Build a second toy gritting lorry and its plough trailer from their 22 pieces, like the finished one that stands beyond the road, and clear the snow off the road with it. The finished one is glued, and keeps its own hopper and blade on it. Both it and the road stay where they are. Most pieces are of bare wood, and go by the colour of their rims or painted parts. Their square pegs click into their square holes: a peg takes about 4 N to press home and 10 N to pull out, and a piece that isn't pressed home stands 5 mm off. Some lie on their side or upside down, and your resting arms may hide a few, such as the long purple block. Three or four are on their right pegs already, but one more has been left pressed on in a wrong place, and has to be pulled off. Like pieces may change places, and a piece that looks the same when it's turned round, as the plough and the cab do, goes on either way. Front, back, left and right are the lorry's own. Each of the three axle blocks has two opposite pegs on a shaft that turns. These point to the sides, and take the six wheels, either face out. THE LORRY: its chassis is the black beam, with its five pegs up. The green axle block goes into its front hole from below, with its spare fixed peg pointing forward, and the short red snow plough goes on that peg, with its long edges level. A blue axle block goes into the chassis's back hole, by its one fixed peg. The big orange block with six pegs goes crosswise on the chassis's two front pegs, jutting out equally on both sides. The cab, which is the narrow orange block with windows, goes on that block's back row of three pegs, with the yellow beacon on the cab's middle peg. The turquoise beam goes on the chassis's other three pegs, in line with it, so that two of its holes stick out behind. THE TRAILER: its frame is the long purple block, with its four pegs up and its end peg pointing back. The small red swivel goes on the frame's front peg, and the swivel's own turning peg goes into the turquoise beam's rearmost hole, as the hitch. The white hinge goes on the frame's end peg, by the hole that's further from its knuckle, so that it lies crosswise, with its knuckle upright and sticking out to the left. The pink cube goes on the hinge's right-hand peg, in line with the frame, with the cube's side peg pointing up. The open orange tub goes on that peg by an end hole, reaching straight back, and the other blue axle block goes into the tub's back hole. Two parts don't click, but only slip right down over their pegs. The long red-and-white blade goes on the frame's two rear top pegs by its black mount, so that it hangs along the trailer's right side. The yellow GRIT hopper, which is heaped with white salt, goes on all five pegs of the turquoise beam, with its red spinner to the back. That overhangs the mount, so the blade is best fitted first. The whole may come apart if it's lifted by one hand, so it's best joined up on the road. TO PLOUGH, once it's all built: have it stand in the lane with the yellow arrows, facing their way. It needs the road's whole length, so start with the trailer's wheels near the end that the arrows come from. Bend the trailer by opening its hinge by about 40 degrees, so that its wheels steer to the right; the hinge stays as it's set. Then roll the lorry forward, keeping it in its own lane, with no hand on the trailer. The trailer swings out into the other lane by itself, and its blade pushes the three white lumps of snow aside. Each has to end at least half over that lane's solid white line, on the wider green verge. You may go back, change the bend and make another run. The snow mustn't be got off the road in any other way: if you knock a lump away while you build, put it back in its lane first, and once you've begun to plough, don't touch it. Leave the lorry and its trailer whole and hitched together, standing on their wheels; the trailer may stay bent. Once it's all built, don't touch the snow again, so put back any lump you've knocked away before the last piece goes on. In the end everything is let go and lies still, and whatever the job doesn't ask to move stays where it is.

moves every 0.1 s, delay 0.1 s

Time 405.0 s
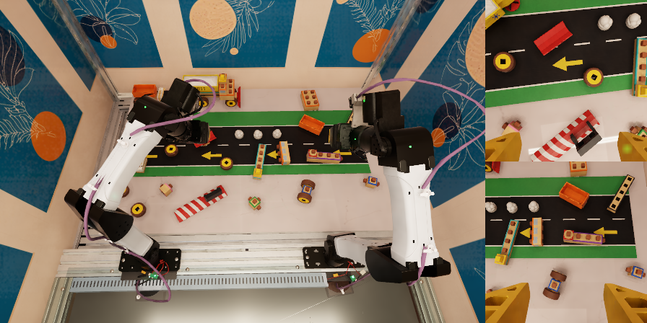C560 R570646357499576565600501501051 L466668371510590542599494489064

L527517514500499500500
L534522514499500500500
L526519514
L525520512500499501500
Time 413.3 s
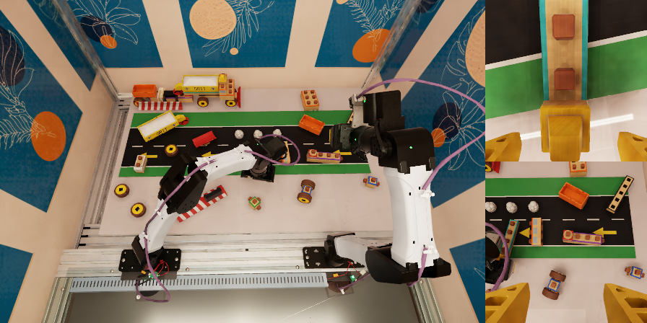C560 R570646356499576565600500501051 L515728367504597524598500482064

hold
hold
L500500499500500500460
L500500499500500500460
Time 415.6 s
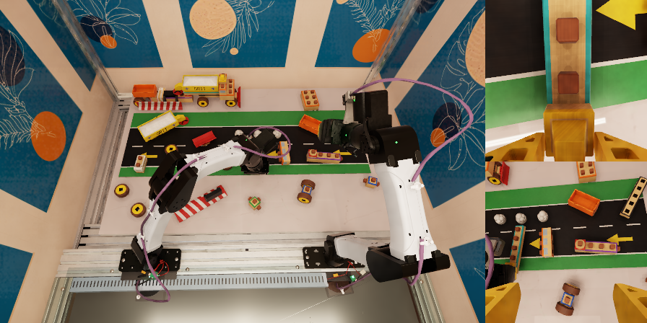C560 R565650365493572569599511498065 L517723371522594525597479490030

R471498531513498519500 L523459507502497472490
R467498532513498522500 L523452510503497469490
R463495533515497525500 L525447511504498466490
R469495526513497521500 L522450507504499471490
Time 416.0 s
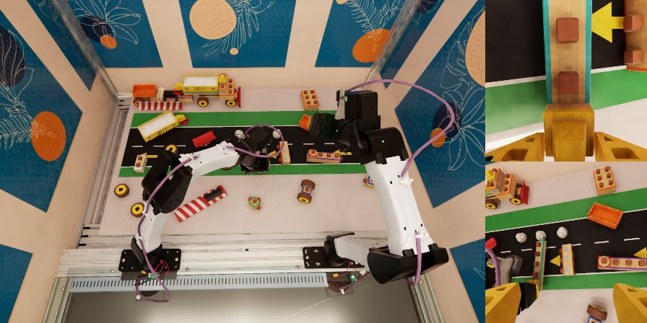C560 R558654374482564574596528499065 L518722373538589525593462495030

R467496525513496522500 L523445508505500469490
R464493525514495525500 L523442508506501466490
R458499524514493528500 L519439506506502463490
R456500522514491530500 L518433506507502461490
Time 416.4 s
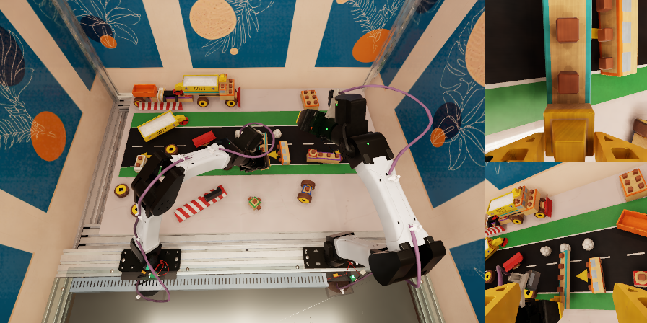C560 R549659381470555578589545502065 L519718374553581526584445498030

R456498517514490531500 L517428504508504460490
R456495512515489531500 L516425501509506459490
R457494505514488531500 L512423497510508459490
R458495499513487531500 L508422493511510459490
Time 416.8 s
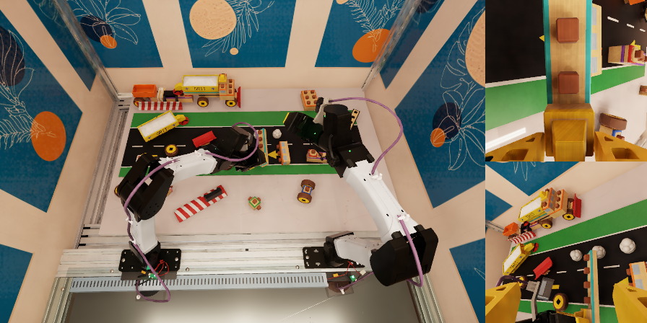C560 R538667385453541578575566510065 L518712374572564528567425499030

R460495491512486531500 L503422487512512460490
R471488492511488524500 L506428489512512467490
R472489488510487524500 L502427485514513468490
R473492481509486524500 L496427477515515467490
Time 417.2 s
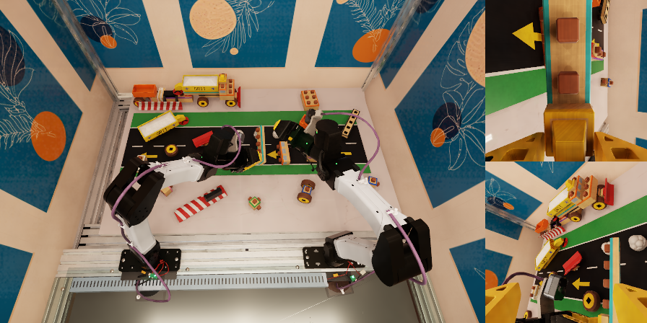C560 R530671383440526576557580518065 L516705372586544526547412495030

R471506472507483525500 L487429468515517467490
R477503476505485519500 L492434474515515472490
R480498473506485519500 L493435473516515474490
R481497468506484520500 L491438469517516476490
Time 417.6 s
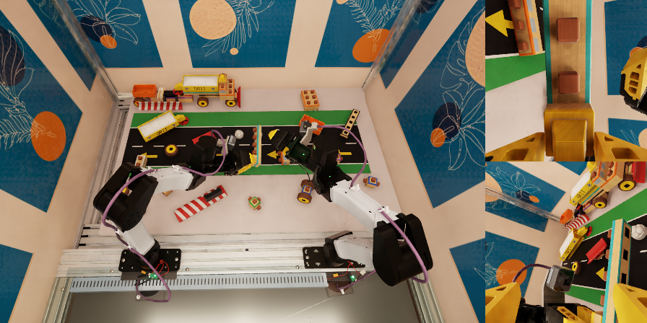C560 R525676377429513569539589524065 L510699366594526521529405489030

R483504467504485517500 L489444469516515479490
R485507463502484516500 L489447471516514481490
R488503459503483516500 L491449472516514482490
R490503459503484515500 L491454472515513484490
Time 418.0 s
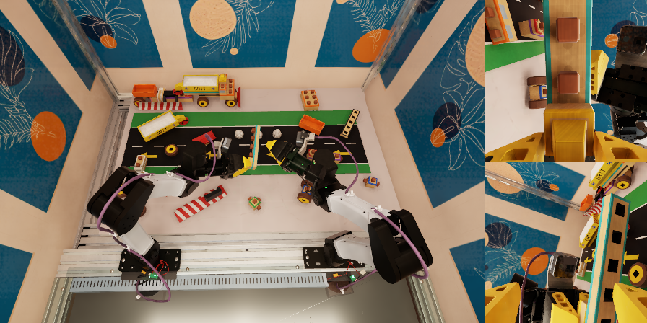C560 R521681367420502560522594526065 L506695359598514515517403483030

R491503459502484513500 L492457475514512486490
R492498462503485511500 L494459478514510488490
R493496464503487510500 L495461481513509489490
R495497471503489508500 L496464483512508491490
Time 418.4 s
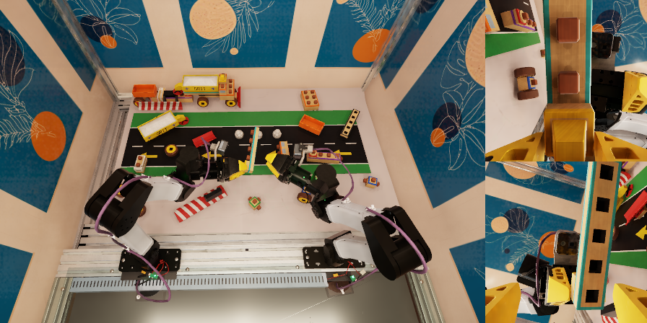C560 R519684358414494551509596526065 L504692355599508511510403479030

R491497480502491506500 L496466485511508492490
R488497486502493504500 L497467486511507492490
R486498488502494503500 L497469487510507492490
R489497493503496503500 L497470488510507493490
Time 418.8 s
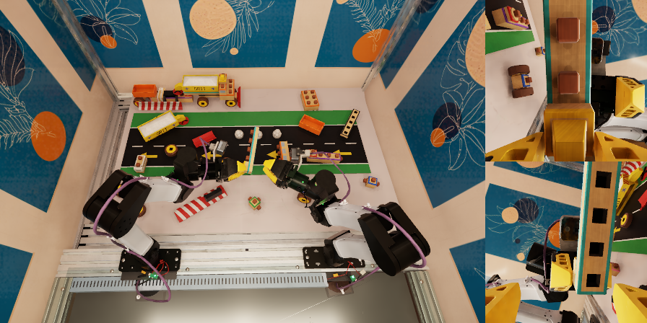C560 R516684353411491545504596526065 L503691354599506510508403478030

R491496498503498503500 L498471489510506493490
R492494501503499502500 L498471489509506494490
R494490502504500503500 L499472489509506494490
R495489503504501503500 L499472489509506494490
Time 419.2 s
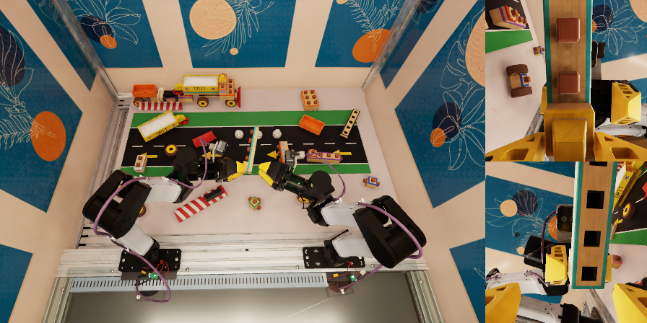C560 R513685353410491542503597526065 L503690354599505509507403477030

R496492503503501502500 L499472489509506494490
R497493503503501502500 L499472489509506494490
R497494503503501502500 L499472489509506494490
R498495502503501502500 L499473489509506494490
